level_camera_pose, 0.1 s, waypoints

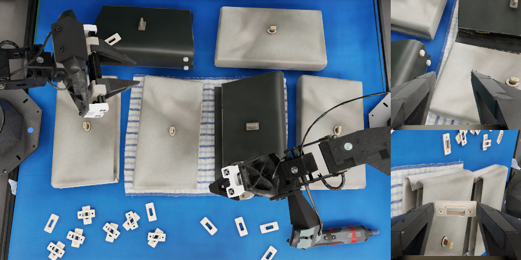R 44 625 26, -74 64 -21, -64 -77 -9, 38. L -119 585 232, 84 51 17, 19 2 -98, 32. Camera 778, -1 98 21, 100 1 0
R511656257426564479436423491038 L470646308584551517519502402032

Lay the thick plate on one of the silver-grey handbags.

R504645274404525489475403501027 L477641297598517506506501400032
